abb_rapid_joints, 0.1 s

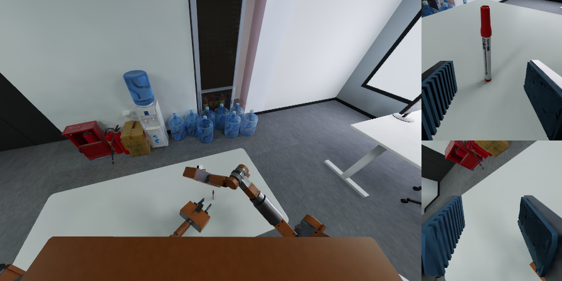R joints 125 -94 -132 -90 27 64 55, 435 111 400, 48 65 -59, 10 -71 -70, 40. L joints -74 -98 126 -67 -23 -9 37, 400 33 108, 75 -54 -38, -58 -81 1, 50. Torso joints 451. Base. Camera 59 0 1019, 71 0 -70, 0 -100 0
T_ROB_R: MoveAbsJ [124.9,-93.6,-131.9,-90.2,27.0,64.1,55.0], vmax, fine, tool0;
T_ROB_R: g_MoveTo 39.8;
T_ROB_L: MoveAbsJ [-74.5,-98.5,125.5,-66.8,-22.5,-9.5,37.4], vmax, fine, tool0;
T_ROB_L: g_MoveTo 50.2;
Set_torso [451.2];
Set_base [0.0,0.0,0.0];

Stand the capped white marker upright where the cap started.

Stop;
